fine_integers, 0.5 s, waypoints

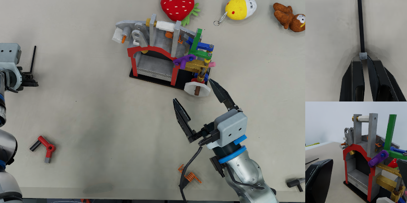R 276 -124 199, 87 48 12, 48 -88 3, 80. L 407 308 13, 48 -2 -88, -2 -100 1, 8. Camera 80 -42 663, 36 0 -93, 0 -100 0
27646,-12445,19855,-18105,-4936,-20599,8032,40716,30794,1282,30302,-281,7792,821

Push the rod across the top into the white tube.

27653,-12443,19848,-18107,-4930,-20590,8158,40692,30944,1285,30328,-329,7822,0
